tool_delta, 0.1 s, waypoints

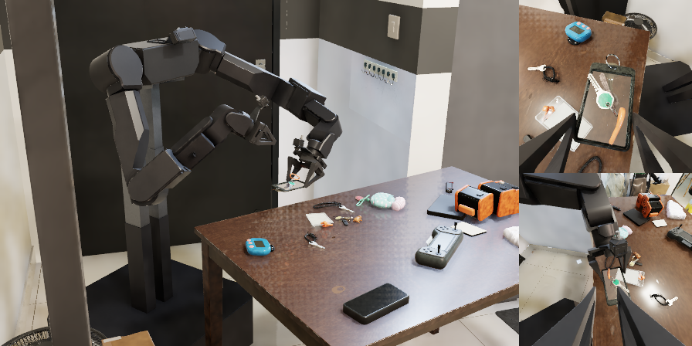R 33 549 1795, 75 54 37, 45 0 -90, 26. L 121 690 1814, -48 70 -52, -73 0 68, 70. Camera 802, 0 34 94, 100 0 0

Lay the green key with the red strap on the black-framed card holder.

R500500500500502500501 L514489527500498500486
